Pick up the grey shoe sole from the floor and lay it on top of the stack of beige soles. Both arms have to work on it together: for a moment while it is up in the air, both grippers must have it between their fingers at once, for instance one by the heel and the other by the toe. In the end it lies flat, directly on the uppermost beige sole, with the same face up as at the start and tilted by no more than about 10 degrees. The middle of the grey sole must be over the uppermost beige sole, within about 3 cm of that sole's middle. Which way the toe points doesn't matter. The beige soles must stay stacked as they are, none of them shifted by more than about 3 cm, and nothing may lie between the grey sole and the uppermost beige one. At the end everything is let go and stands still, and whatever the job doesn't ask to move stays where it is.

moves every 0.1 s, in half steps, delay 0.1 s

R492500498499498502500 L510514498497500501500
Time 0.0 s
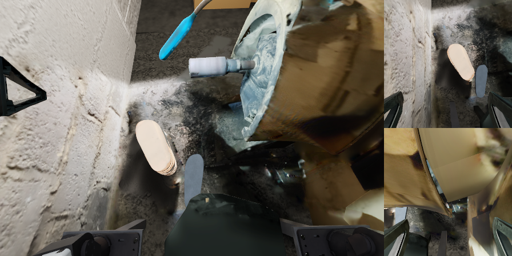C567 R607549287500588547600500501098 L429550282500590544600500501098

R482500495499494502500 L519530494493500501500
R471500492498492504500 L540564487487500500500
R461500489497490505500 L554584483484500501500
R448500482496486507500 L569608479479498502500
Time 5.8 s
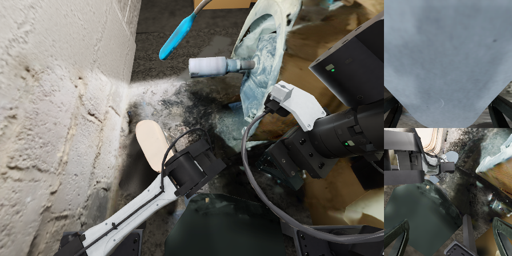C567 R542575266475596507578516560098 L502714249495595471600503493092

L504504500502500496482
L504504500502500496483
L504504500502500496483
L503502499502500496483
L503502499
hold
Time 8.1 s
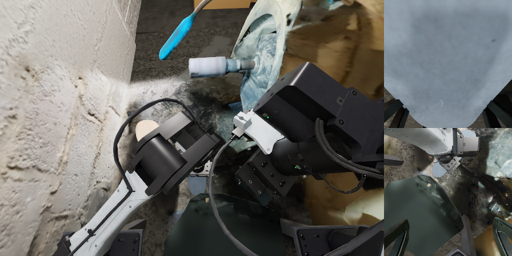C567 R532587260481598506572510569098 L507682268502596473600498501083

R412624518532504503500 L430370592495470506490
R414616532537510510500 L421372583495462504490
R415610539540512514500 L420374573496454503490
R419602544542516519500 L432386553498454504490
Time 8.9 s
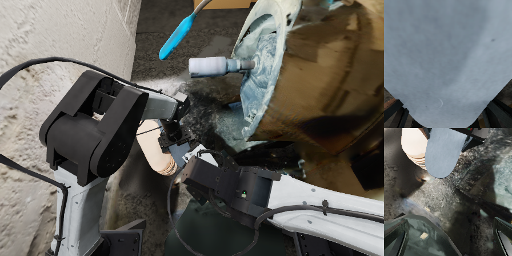C567 R511626263481592534573491567098 L488655290512596474591500542083

R438558547543524538500 L493462496497488501490
R444548543542524542500 L496466500500492500490
R449542539542524544500 L495468502
R458530534539524542500 L494468504
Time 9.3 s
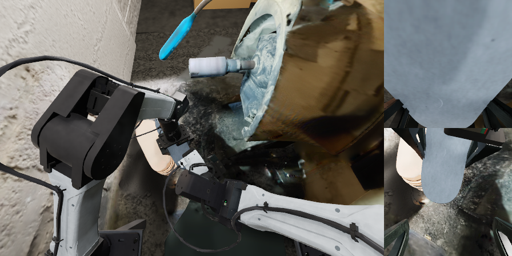C567 R503639267473582551580489559098 L487654289513595473589501546083

R462518530534522542500 L495466506
R471502526528520537500 L498470508
R480494521524516532500 L498482504
R491490513518512523500 L496494498
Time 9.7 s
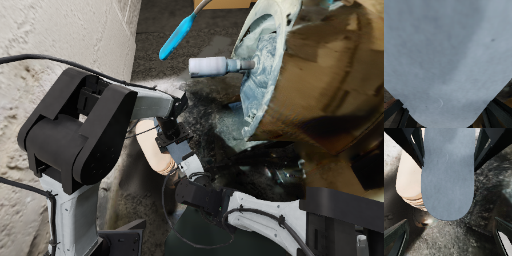C567 R498645270466569564586494551098 L487650290514596475588500548083

R498492508511510514500 L497502496
R505494503507506508500 L497504496
R506498501504506505500
R509500500504504505500
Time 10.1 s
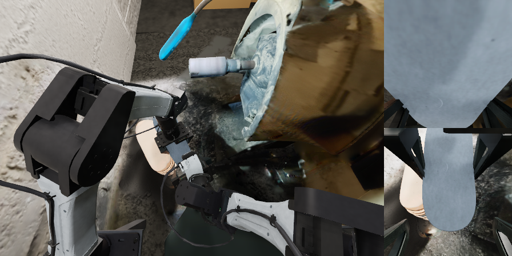C567 R496644272464564568587498549098 L487650289514596474588500548083

R510502498504504502500
R510504498
R505504498
R503502499
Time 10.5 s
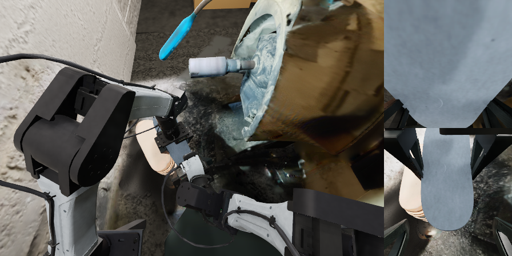C567 R497644272464562569588498547098 L487650289514596474588500548083

hold
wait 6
R495506506
R489510512
R477518527
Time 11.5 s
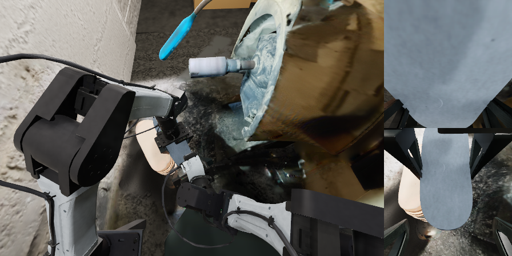C567 R498645272465562570588497547098 L487650289514596474588500548083

R464520540
R464518540500498504494
R472514537500498504494
R482506522499496502461
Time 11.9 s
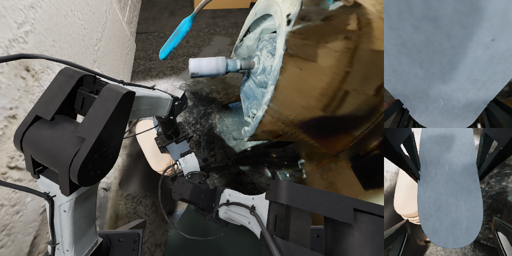C567 R494649276466562570589497546094 L487650289514596475588500548083

R482498513500496504464
R482492509500496504481
R484492510500496504490
R484490510500496504490
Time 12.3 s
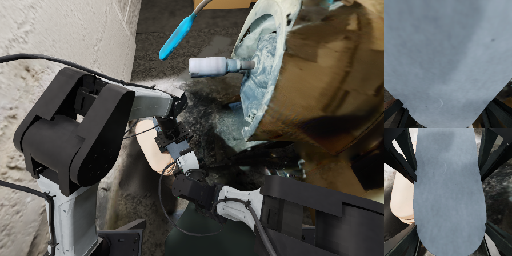C567 R494650277466563570589497546067 L487650289514596475587500549083

R484490510500496504490
R485492508
R487492507
R488492505 L502500496
R491492504 L502500496
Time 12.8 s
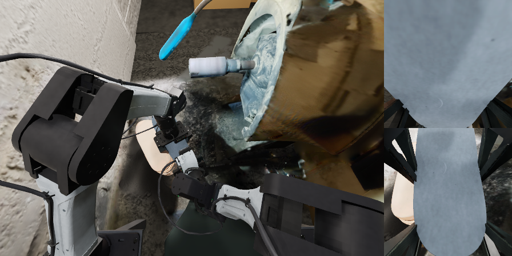C567 R493650277465563569588497547067 L486650290515596475587500550083

R492492503 L504500497
R492492503 L504500497
R494492504 L504500497
R494492504 L504500497
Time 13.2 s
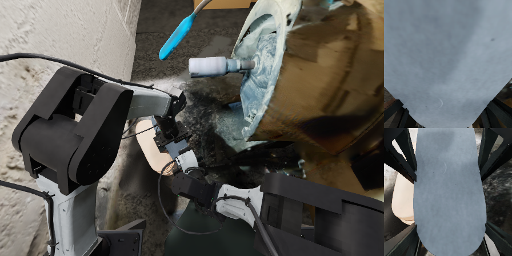C567 R493650277465563569588498547067 L486650290514596475587500550083

R494492504 L504500497
R494492504 L504500497
R494492504 L504500497
R494492504 L504500497
R495492502 L502500496
R493492501 L502500496
R495492502 L502500496
R495492502 L502500496
R495492502 L502500496
R493492501 L502500496
R495492502 L502500496
R495494502 L502500496
R495494502 L502500496
R495494502 L502500496
R495494502 L502500496
R495494502 L502500496
R495494502 L500500496
R493494501502500501532 L500500496
R493494501502500501532 L500500496
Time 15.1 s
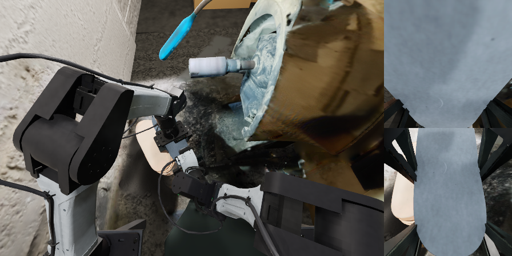C567 R493650278465563569588498547072 L486650290514596475587500548083

R498498499500500500521
R531524489495502488500 L493496514502488501490
R536530487492502485500 L494496521504486500490
R534530486492502485500 L496496521504488500490
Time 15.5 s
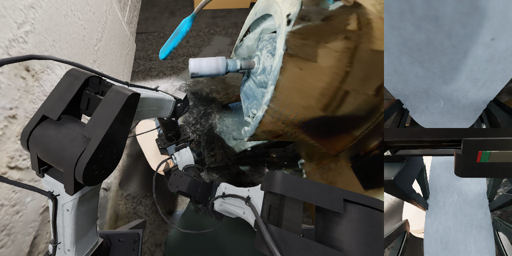C567 R489646280460558571588502547097 L487650287512595471590501543083

R535520480494502486500 L494496520506488501490
R534506473495500488500 L494496520506492501490
R537478454495502493500 L485498517506496501490
R535450441 L472496510
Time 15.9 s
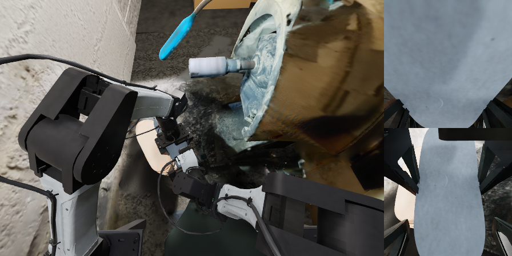C567 R493648277463561570588498548097 L487650288514595472588501547083

R534432434 L442500508
R536428438 L417502505
R539448455500506496500 L393512506504504502490
R540470466500508491500 L379522512505508503490
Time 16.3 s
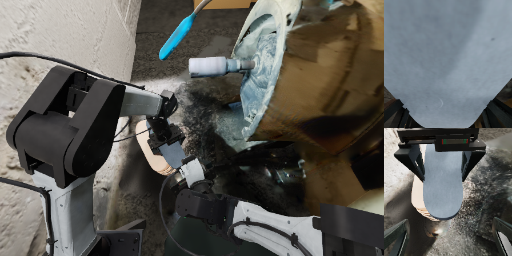C567 R496636267459561568587502550097 L478653288515594471586502552083

R535494484501508489500 L402546515508512502490
R530508493499508488500 L429572511508514502490
R526512498500506491500 L465584502505516503490
R521508499500506491500 L487584491501516503490
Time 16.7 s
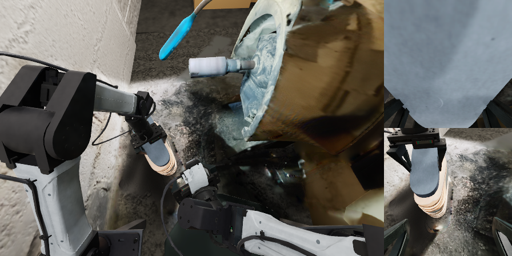C567 R498633264461561569587501549097 L462659291516595473584501554083

R518506500501504494500 L496568495504514502490
R515504501501504494500 L498556504505510503490
R512502499 L499546506505510503490
R509502500 L499540506505508503490
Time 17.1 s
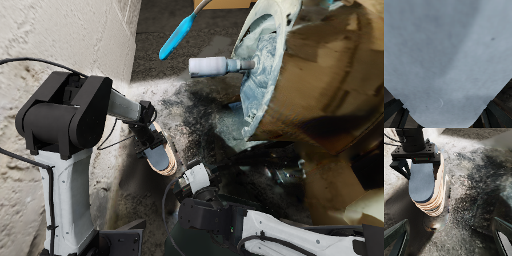C567 R499634264463562569588499548097 L461670289515595472586501552083

R505500498 L500532509504508502490
L500528509504508502490
L500520509504508502490
L499516506504508502490
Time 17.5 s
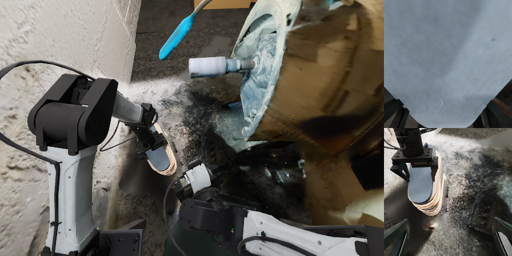C567 R500634264464562570588498547097 L461674289515595472586501552083

L500514504504508502490
L500512504504508502490
L500512504504508502490
L500512504504508502490
L500510504504508502490
L501508507504506500490
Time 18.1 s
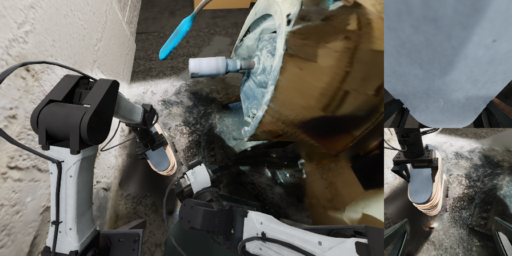C567 R500634264464562570588498547097 L461675289514595472586502551083

L501506507504506500490
L502506505504506500490
L500506504504506500517
L501506503504506500517
L501500503502506501513
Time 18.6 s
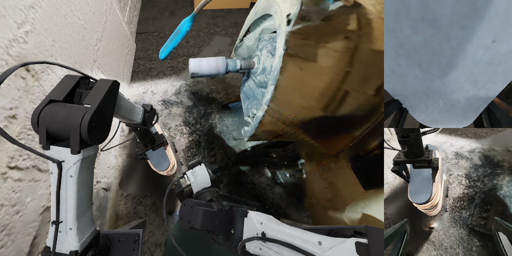C567 R500634264464562570588498547097 L461675290514595473587501550091

L498488499
L499472502
L500458504
L501430498496496500500
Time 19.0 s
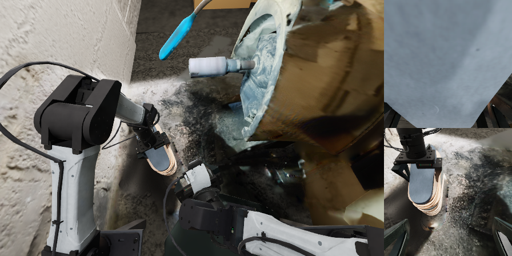C567 R501634264464562570588498547097 L461676291513596475589500547098

L501402494496494500500
L497372485496494500500
L495358470495494502500
L491374452490494502500
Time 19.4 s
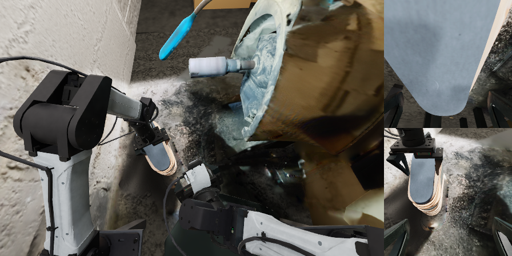C567 R501634264464562570588498547097 L461665293513596477589498546098

L487396437487492503500
L488432440485492503500
L490456450485492503500
L493470465487492503500
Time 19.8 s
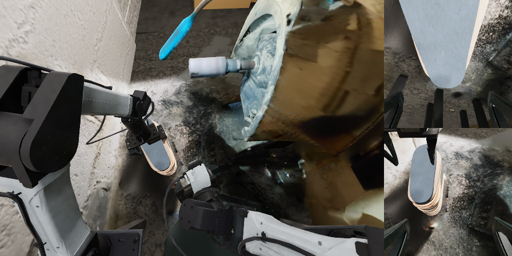C567 R501634264464562570588498547097 L461653290513597478589498545098

L495474470488492501500
L494474472490492502500
L496476478491494500500
L498482486495494502500
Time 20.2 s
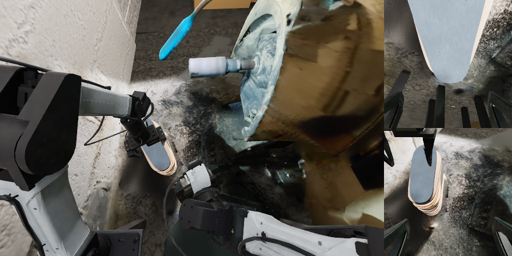C567 R500634264464562570588498547097 L460651287513596475589500546098

L500490491496496500500
L501498494
hold
hold
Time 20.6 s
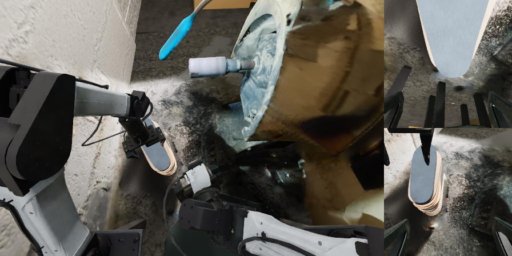C567 R500634264464562570588498547097 L460649285513595473588502547098

hold
hold
hold
hold
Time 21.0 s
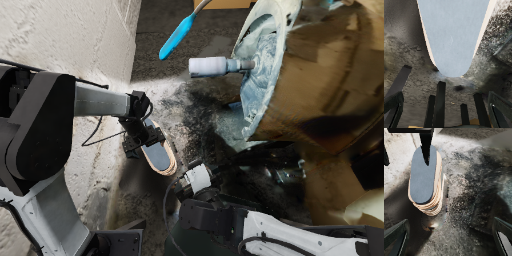C567 R500634264464562570588498547097 L460649285513595473588502547098

hold
hold
hold
hold
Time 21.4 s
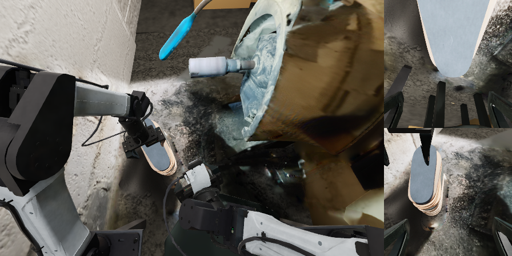C567 R500634264464562570588498547097 L460649285513595473588502547098

hold
hold
hold
hold
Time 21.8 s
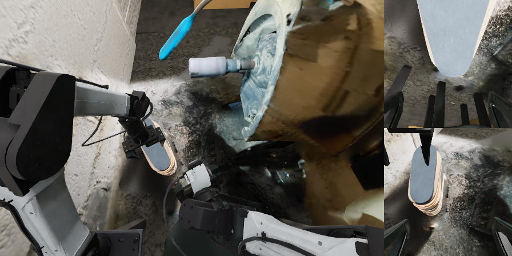C567 R500634264464562570588498547097 L460649285513595473588502547098

done
